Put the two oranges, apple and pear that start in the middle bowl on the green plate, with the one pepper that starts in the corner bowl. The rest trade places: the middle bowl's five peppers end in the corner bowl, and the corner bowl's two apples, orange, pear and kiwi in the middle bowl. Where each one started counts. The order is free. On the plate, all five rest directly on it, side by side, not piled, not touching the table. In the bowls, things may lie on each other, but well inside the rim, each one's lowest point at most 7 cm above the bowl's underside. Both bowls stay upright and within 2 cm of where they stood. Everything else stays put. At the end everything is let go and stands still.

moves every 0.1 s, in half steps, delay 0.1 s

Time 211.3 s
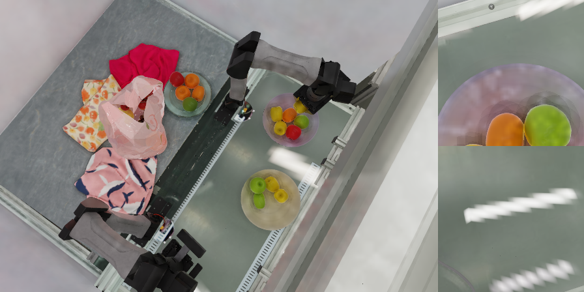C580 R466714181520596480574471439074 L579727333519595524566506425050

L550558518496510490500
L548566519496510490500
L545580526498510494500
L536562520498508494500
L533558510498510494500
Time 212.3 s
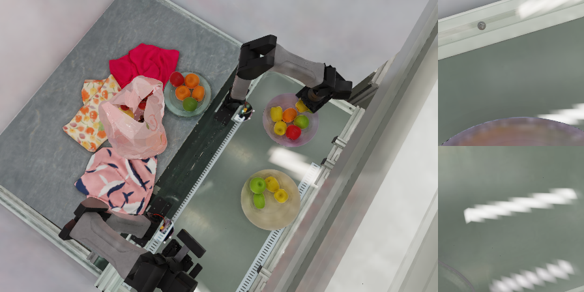C580 R466714181520596480574471439074 L588747340519595524564506424050

L517536504498506494500
L514536503500506496500
L511532502500506496500
L511518502498504494500
L508504502500504493500
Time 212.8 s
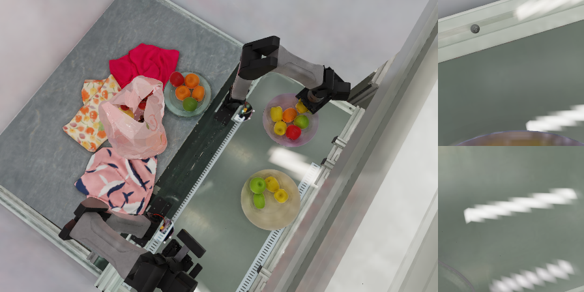C580 R466714181520596480574471439074 L589751340521595523564505424050

L508502502500504493500
L508502502500504493500
L507502500498504494500
L509502499498504494500
L509502499498504494500
L507502500498504494500
L507502500498504494500
L507502500498504494500
L507502500498504494500
L507502500500504493500
L507502500501504494500
L504500500
L504500500
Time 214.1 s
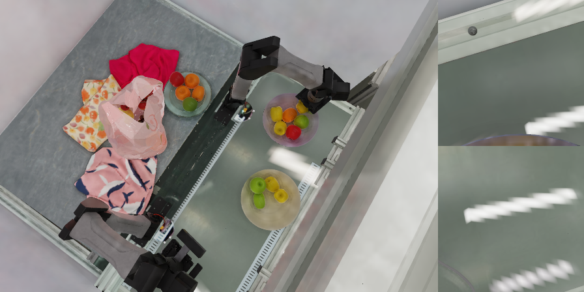C580 R466714181520596480574471439074 L590751340522595523564504423050

hold
L503498501500504496514
L502498499500504496513
L498470497501502494510
L494442494502500492500
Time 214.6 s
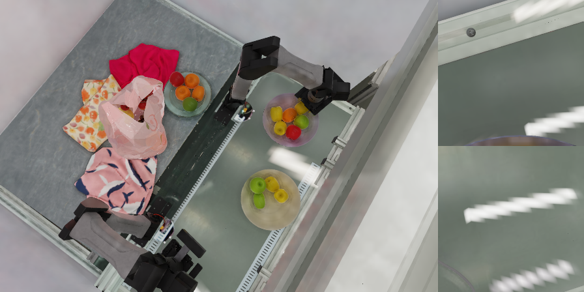C580 R466714181520596480574471439074 L590751340522595523564504423063

L487412491502500492500
L485388491502500492500
L473378472502504492500
L454380458501510494500
L430420445503516501500
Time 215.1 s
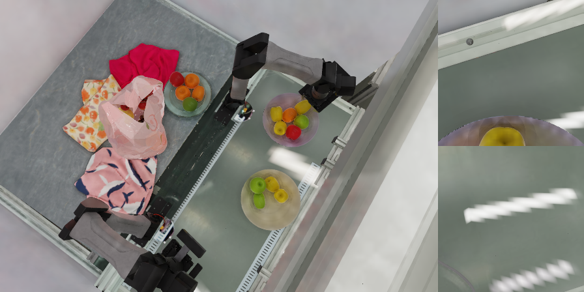C580 R466714181520596480574471439074 L589734336530593521561498421062

L419456443505520504500
L414484443507522507500
L435498465507514507500
L436504470507514507500
L436504470507516503500
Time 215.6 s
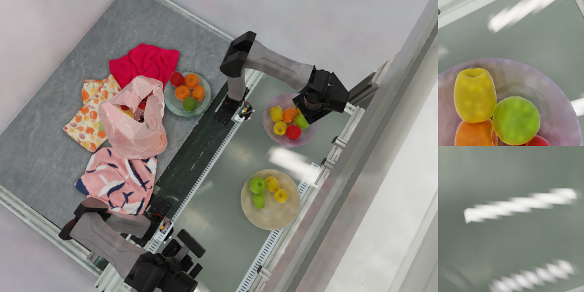C580 R466714181520596480574471439074 L579728323533593515547497412062

L433500465507518500500
L442496473504516500500
L454496484506510498500
L460500492506508498500
L457504492507508500500
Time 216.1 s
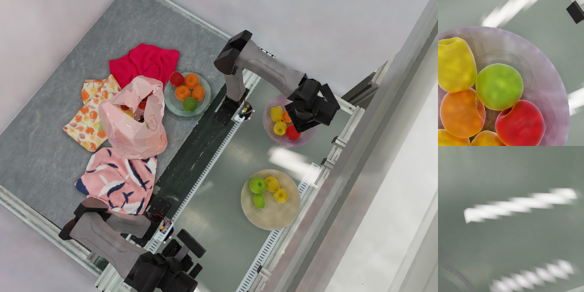C580 R466714181520596480574471439074 L571728315536593510535496406062

L460502497506506501500
L468502502506504498500
L472500504506502498500
L477502508507502500500
L487500506504500500500
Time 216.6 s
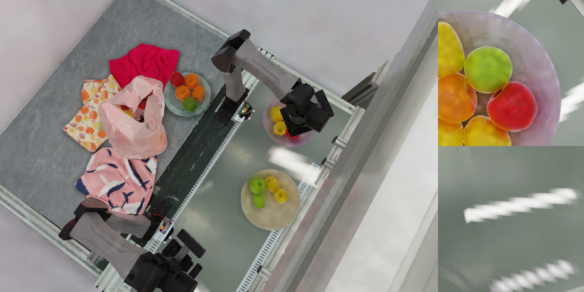C580 R466714181520596480574471439074 L566728311537593507529496404062

L494502506
L499502503503500501500
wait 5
L515528502500492500512
L530554502497486502512
L533560500497486502507
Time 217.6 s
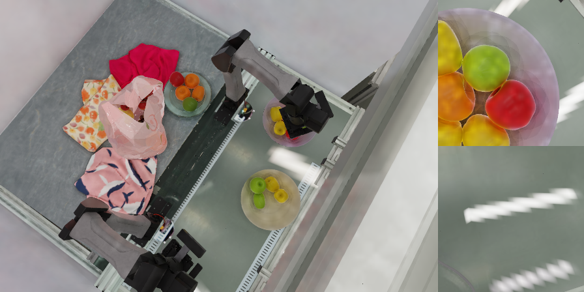C580 R466714181520596480574471439074 L566729311536593508529496404071

L541568498496488500500
L547568492492494495500
L544562491491496494500
L541566490491498494500
L539560490491502494500
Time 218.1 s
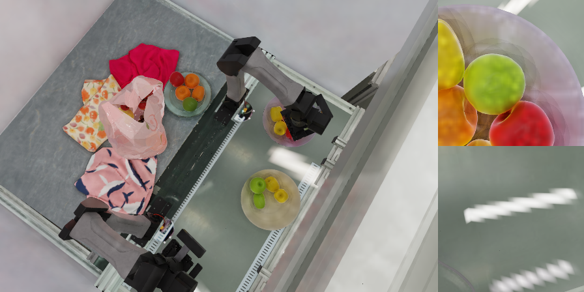C580 R466714181520596480574471439074 L572742314533594512536499407075

L533548489491504494500
L530542491492504495500
L529536489492504495500
L524536489495504496500
L519534493495504496500
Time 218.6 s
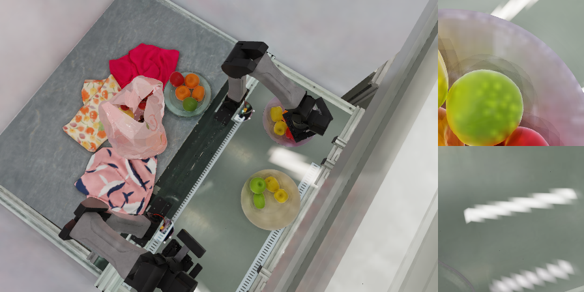C580 R466714181520596480574471439074 L576751314534593511537498407075

L513528494495504496500
L514524496496504498500
L512520497
L511508495496502498500
L508496495495500496500
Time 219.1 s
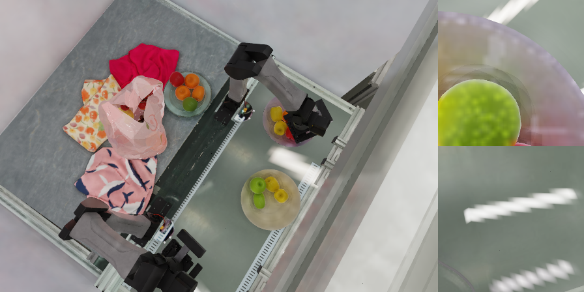C580 R466714181520596480574471439074 L578755314535593511536497407075

L506496494495500496500
L506496494495500496500
L506496494495500496500
L505496492495500496500
L505496492495500496500
L505496492495500496500
L506496494495500496500
L506496494495500496500
L506496494495500496500
L506496494495502496500
L506496494495502496500
L503496493495502496500
L503496493
L501496494
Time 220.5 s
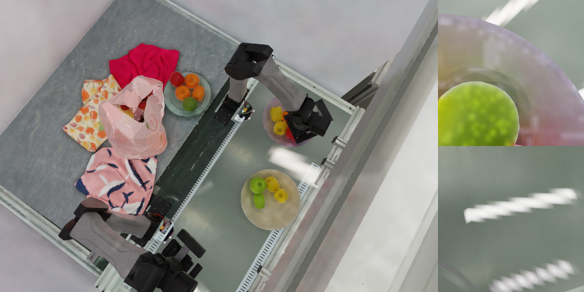C580 R466714181520596480574471439074 L578755313536593510536497407075

L502496496
L502496496
L501496494496500498494
L501496494496500498494
L501494494496500498488
L501492494496500498488
L497464495495500496488
L493436493496498493488
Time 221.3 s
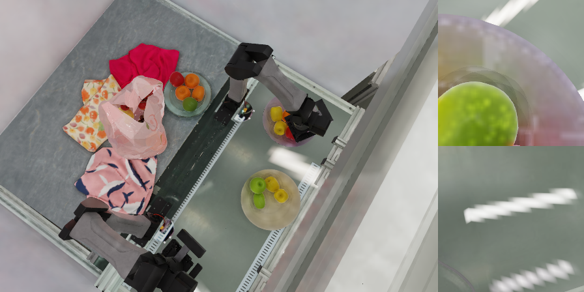C580 R466714181520596480574471439074 L578755313536593510536497407062

L485406495495498492494
L478384495495498492494
L465374475492510495494
L453376459492522503504
L450412440498532511500
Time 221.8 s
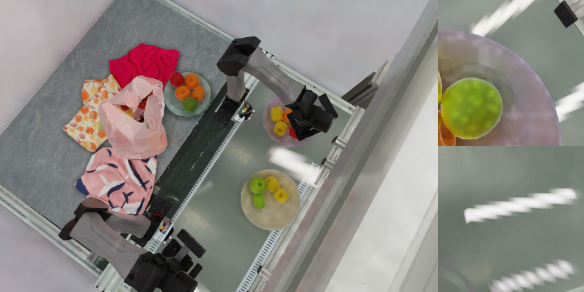C580 R466714181520596480574471439074 L577738310542591505533490406062

L451448430502536518500
L454482439505534523500
L454496439508536523500
L455488436506536520500
L458476434501536513500
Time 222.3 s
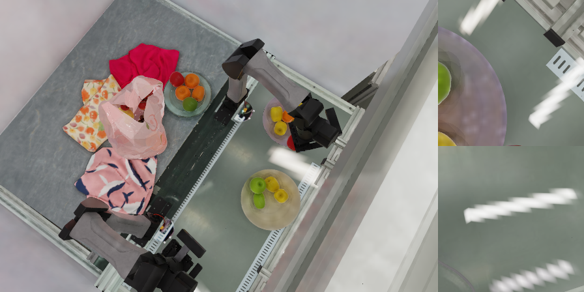C580 R466714181520596480574471439074 L572729296536593497514491401062

L458470427498536511500
L458472430499536513500
L457474428500538512500
L454474427500538512500
L449474428500538512500
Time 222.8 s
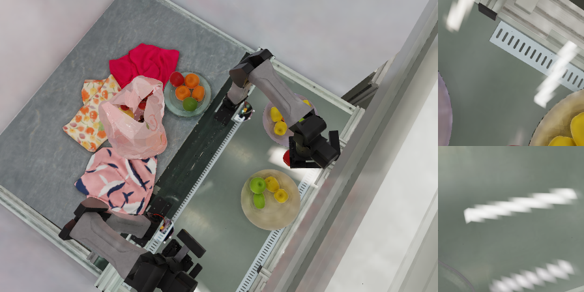C580 R466714181520596480574471439074 L566723278530594486490489401062

L448474429501538513500
L460482452502528511500
L455486455505526511500
L450486456505528511500
L441480438505534511500
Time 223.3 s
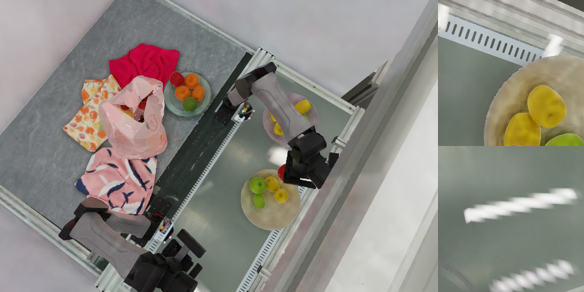C580 R466714181520596480574471439074 L560719266525595480474487404062

L449486454504528510500
L445490459504528510500
L443492465506528510500
L442490457505528511500
L446494463504526510500
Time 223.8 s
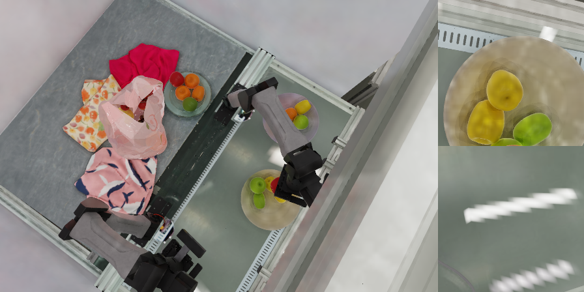C580 R466714181520596480574471439074 L552716254519595475459485410062

L448500478506522510500
L455502488508520509500
L459500488505518508500
L462502489504516507500
L467502493504514507500
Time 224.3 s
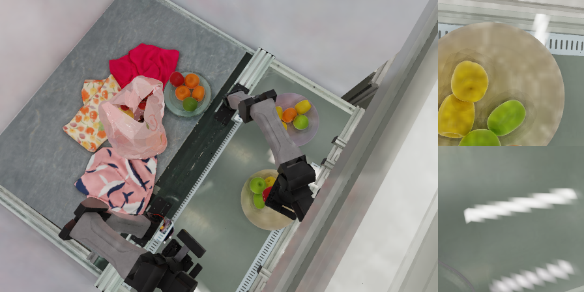C580 R466714181520596480574471439074 L545715247513595473449483415062

L471500492504514507500
L475502494505512504500
L485498498502506503500
L492494503500502500500
L498492504
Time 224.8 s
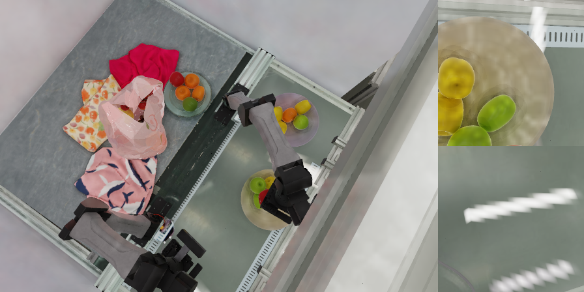C580 R466714181520596480574471439074 L542715245511596473446483418062

L498494504
L497494502
L497494502
L498494504
L498494504
L498494504
L498494504
L498494504
L498494504
L498494504
L498494504
L497494502
L508514483498508497500
L519534462498514494500
L521536458497514492500
L533556444496516490500
L541572441497518488500
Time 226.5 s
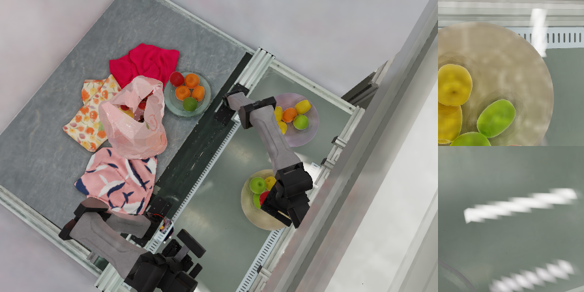C580 R466714181520596480574471439074 L543717243511596472442484420062

L546570438496518486500
L546580435496520486500
L546586435499522487500
L544582434496520486500
L538588445498516489500
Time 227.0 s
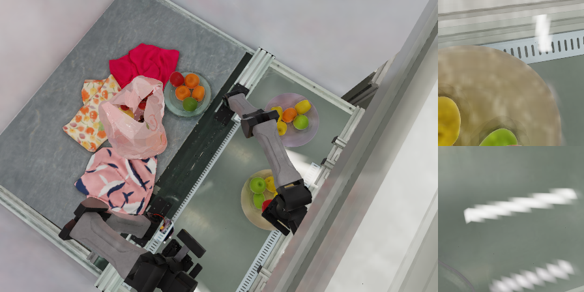C580 R466714181520596480574471439074 L548730236511596473432487428062

L533590458501512490500
L529588467502510492500
L524594475504506495500
L522596479504502495500
L520584480
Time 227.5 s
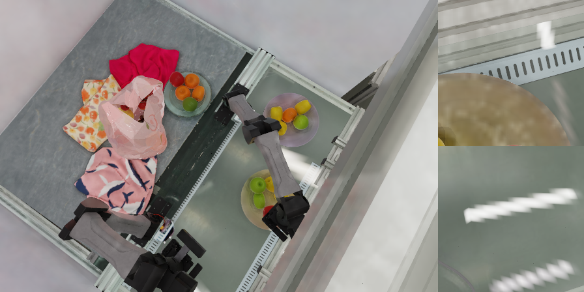C580 R466714181520596480574471439074 L550742231511596473426489433062

L520574480
L520564480
L520562483
L517558487
L511538488501500497500
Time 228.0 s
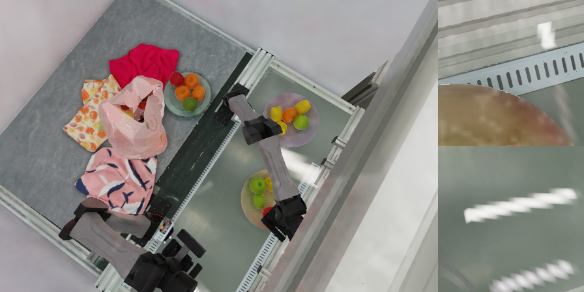C580 R466714181520596480574471439074 L551748229511595472426489433062

L507524489
L506522491
L506522491
L510522494
L508524495
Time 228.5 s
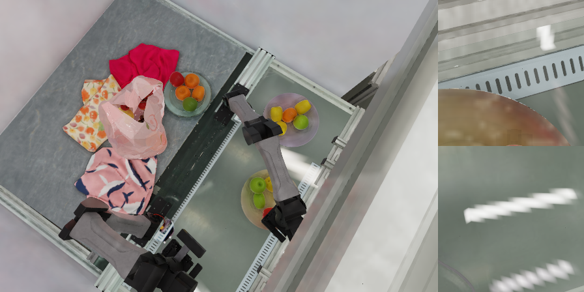C580 R466714181520596480574471439074 L551748228511595471426489433062

L508524495
L508524495
L510524496
L511524495
L510524496
L508524495
L508524495
L508524495
L510524496
L510524496502498499514
L510520496502498499513
L512482504500498496510
L515450512498500494500
L512420519498500494500
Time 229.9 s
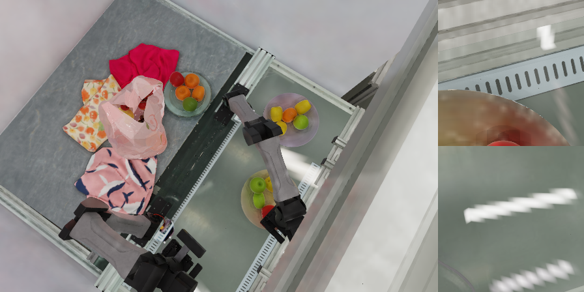C580 R466714181520596480574471439074 L551748228511595472426489433075

L507400526498500494500
L499390550504492491500
L490392573511484491500
L493426594519474485500
L503446595517470482500
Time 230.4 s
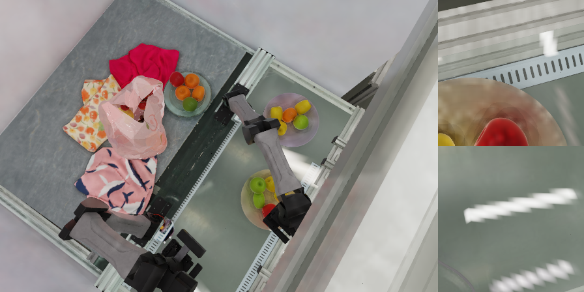C580 R466714181520596480574471439074 L552733232516595471427492432075

L507468586516470480500
L506486569514476481500
L507496552511480484500
L503498543509484487500
L504490533504486488500
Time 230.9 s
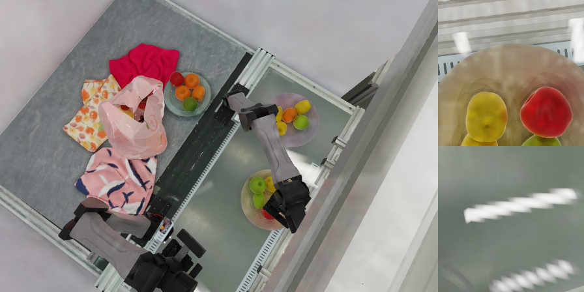C580 R466714181520596480574471439074 L553730247527595486437507423075

L504482526500488488500
L501480523498488489500
L500482522496490490500
L498490515500494496500
L499498513502496499500
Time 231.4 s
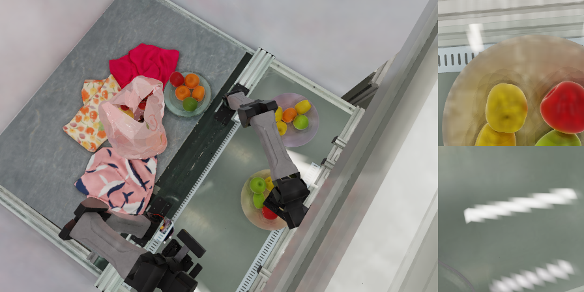C580 R466714181520596480574471439074 L553729251531595490440511421075

L500498507
L499498506
L499498506
L499498506
L499498506
L499496506
L500498507
L499498506
L500498507
L500498507
L500498507
L500498507
L500498507
L517520496498496508500
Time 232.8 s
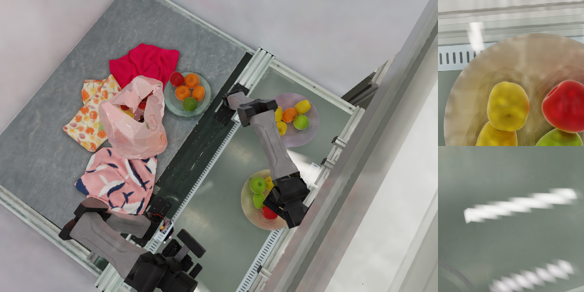C580 R466714181520596480574471439074 L553729251531595490441511420075

L533540484496496517500
L531542478495496518500
L536568475495496522500
L532588468495500522500
L528596466493502523500
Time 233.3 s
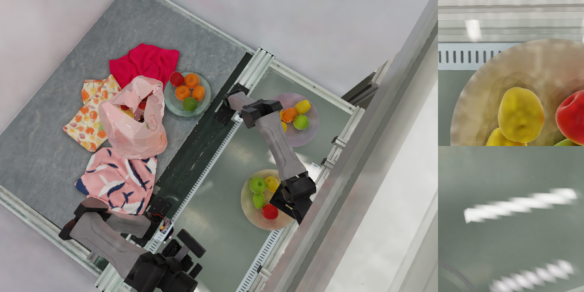C580 R466714181520596480574471439074 L558733252526596493445508417075

L520608468495504518500
L518610469494506513500
L511586469493508507500
L511576465492508505500
L512570464490506504500
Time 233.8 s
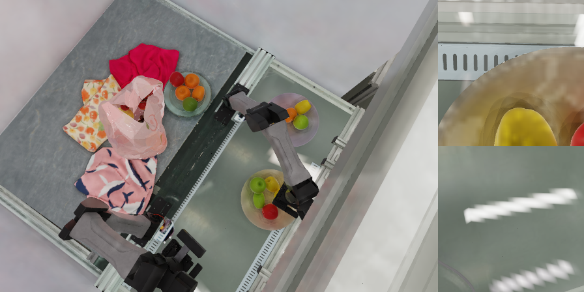C580 R466714181520596480574471439074 L561748252518598494446505416075

L513562468492506503500
L511564476495506503500
L510562479496506505500
L512560481498506504500
L510552482498506504500
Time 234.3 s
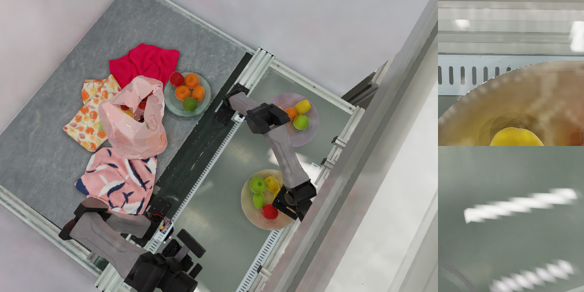C580 R466714181520596480574471439074 L562754249519598491446503416075

L506530484497504502500
L503508486496502500500
L503506486
L503508486
L503508486
L503508486
L503508486496504500500
L503508486496504500500
L503508486
L503508486
L503508486
L504508488
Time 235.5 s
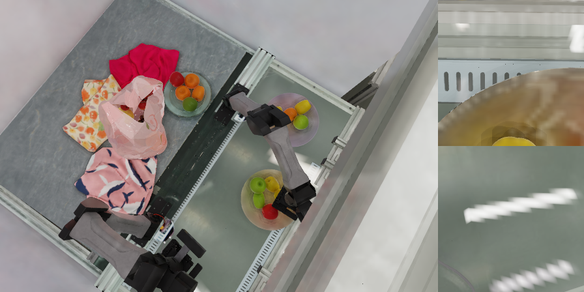C580 R466714181520596480574471439074 L562755249519598491446503416075

L505508490
L504508491
L504508491
L504508491
L504508491
L504508491
L502508492
L502508492
L501508494
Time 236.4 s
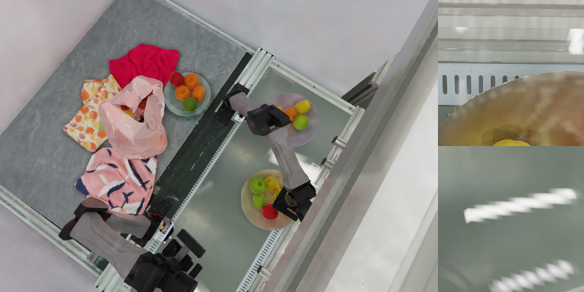C580 R466714181520596480574471439074 L563755248520598490446502416075

L501508494
L501508494
L500508496
L500508496
L500508496
L500508496
L500508496
L500508496
L501508497
L501504497
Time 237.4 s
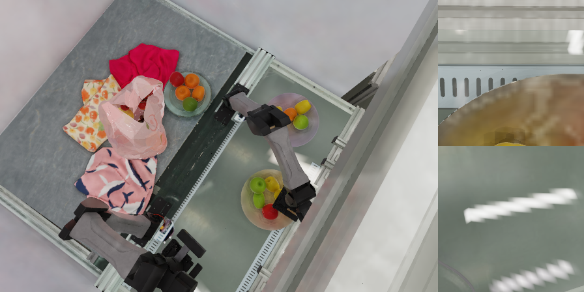C580 R466714181520596480574471439074 L563756248519598489445502417075

hold
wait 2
L501500497498500501494
L501498497498500501494
L501496497498500501488
L501494497500500500488
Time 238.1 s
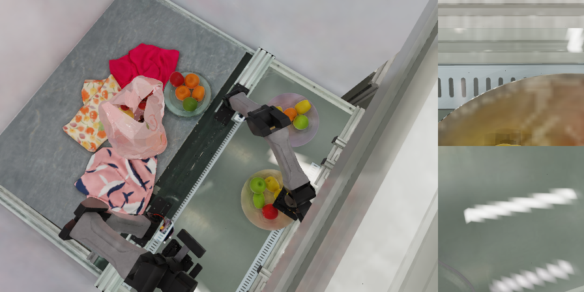C580 R466714181520596480574471439074 L562756247518598489444501417065

L493462497497498499488
L485428498494498502488
L481398507496498500488
L478378521498498501488
L490362556498502501488
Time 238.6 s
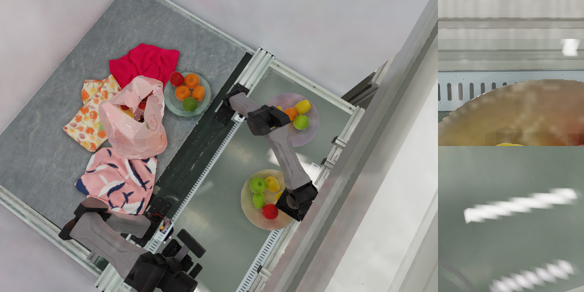C580 R466714181520596480574471439074 L563750245519597486444499417049

L504352588500508500494
L501380584501506502494
L510402593503508501494
L506430598505510504504
L500446612509514506500
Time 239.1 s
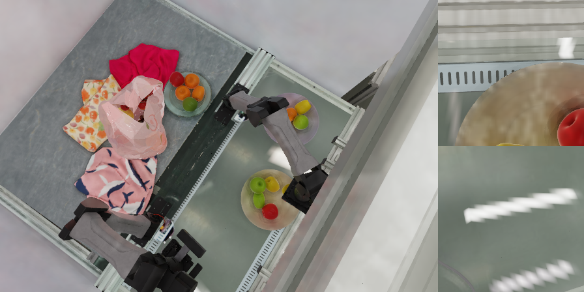C580 R466714181520596480574471439074 L566733253519597483442497419048

L492458600510512508500
L492456600508512505500
L491454601505516504500
L490452611502518503500
L492454592501514502500
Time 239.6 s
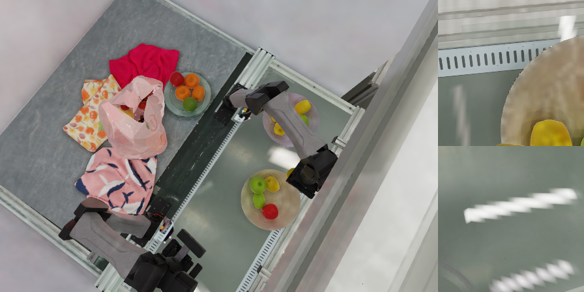C580 R466714181520596480574471439074 L569728268516598484436498423048

L491456594501514502500
L485462595501516502500
L481466609502518503500
L482468592501514502500
L482468592500516500500
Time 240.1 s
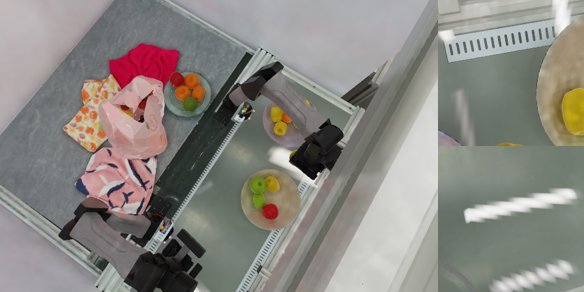C580 R466714181520596480574471439074 L571723283515597482431497428048

L479472594500520500500
L478474607499522503500
L479474587499518503500
L479474589500520500500
L475478592499526498500
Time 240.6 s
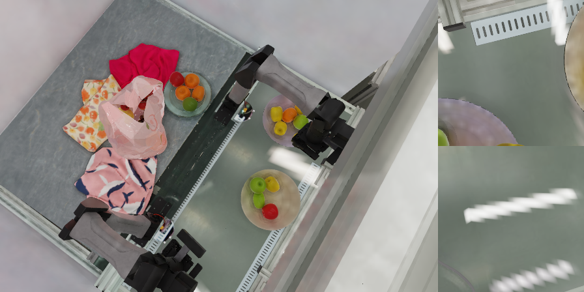C580 R466714181520596480574471439074 L574718299515596478425497434048

L474478604497528499500
L475478587498522501500
L477476583498526497500
L478478581497530495500
L475478584497530495500
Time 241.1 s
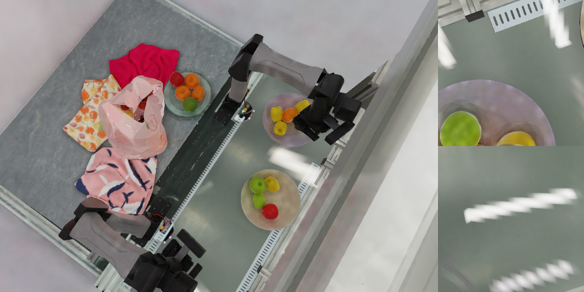C580 R466714181520596480574471439074 L575716312516595473418498443048

L476480574498524497500
L470482561498524497500
L467486549499524498500
L466488543499522498500
L465488541499518498500
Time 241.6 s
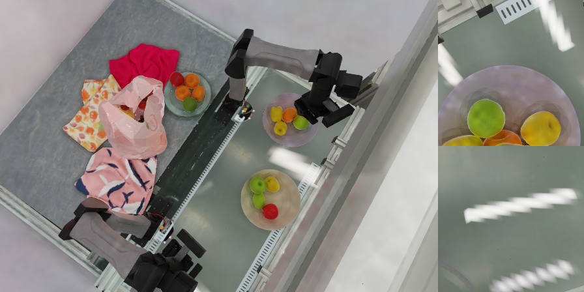C580 R466714181520596480574471439074 L578712324519593468411502454048

L463490535500514500500
L463490531499512503500
L468494520501508502500
L475496513
L481496507
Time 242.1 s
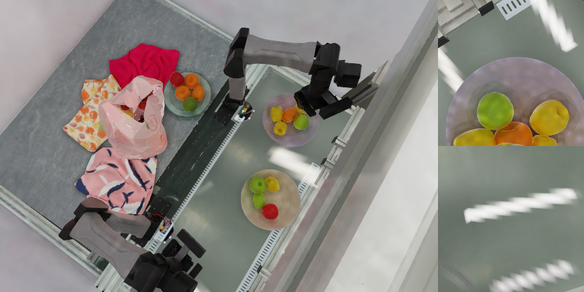C580 R466714181520596480574471439074 L578711328519592466408504460048

L481496507
L481496507
L480496506
L480496506
L480496506
L480496506
L480496506
L480496506
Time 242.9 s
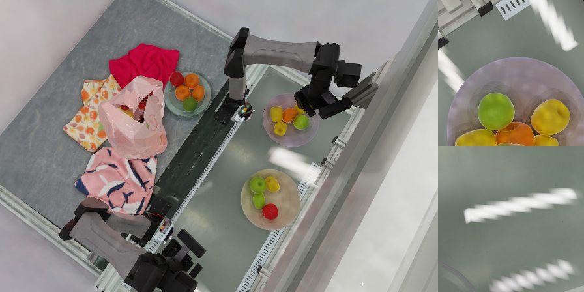C580 R466714181520596480574471439074 L578711328519592466408504461048

L483496506
L486496504
L490494504
L492494503
L495494503
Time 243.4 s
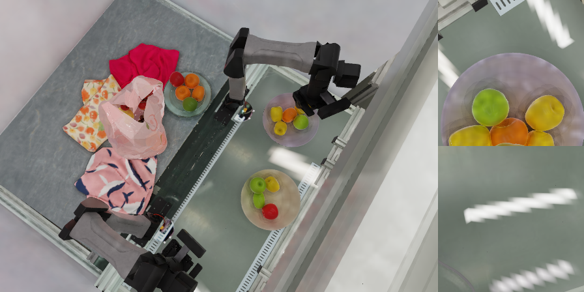C580 R466714181520596480574471439074 L576711329517593466408502461048

L495494503
L497494502
L497494502
L497494502
L497494502
L497494502
L497494502
L497496502
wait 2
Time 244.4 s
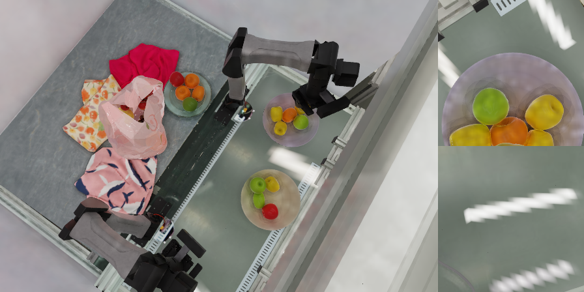C580 R466714181520596480574471439074 L576710329518592466408503461048

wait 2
L515524486503502501500
L528548473506504501500
L532554472506504501500
L545566459506506498500
L555572453507506496500
L554574451507506496500
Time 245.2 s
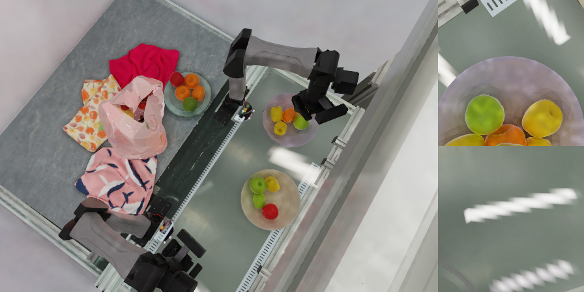C580 R466714181520596480574471439074 L577716325514593466406501465048

L553580450508506495500
L552584448507504493500
L548584448507504493500
L544592453508502495500
L541594460507500496500
